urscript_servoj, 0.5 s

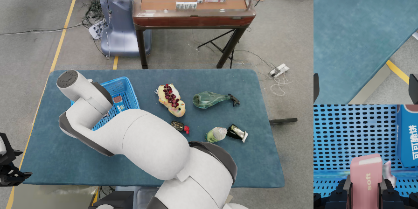R joints 29 43 22 -80 -15 121 -12, 503 286 149, -1 4 -100, 36 -93 -4, 21. L joints 24 -40 15 -152 11 112 35, 253 471 309, 0 0 -100, -75 -66 0, 85. Camera 271 -22 872, 36 4 -93, 3 -100 -3
servoj([0.5147, 0.7516, 0.3894, -1.3928, -0.2676, 2.1146, -0.2055]) # right
rq_move(193) # right
servoj([0.4268, -0.7063, 0.2578, -2.6601, 0.1840, 1.9615, 0.6174]) # left
rq_move(0) # left

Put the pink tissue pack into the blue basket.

servoj([0.5707, 1.0078, 0.3361, -1.2309, -0.3458, 2.2324, -0.2046]) # right
rq_move(223) # right
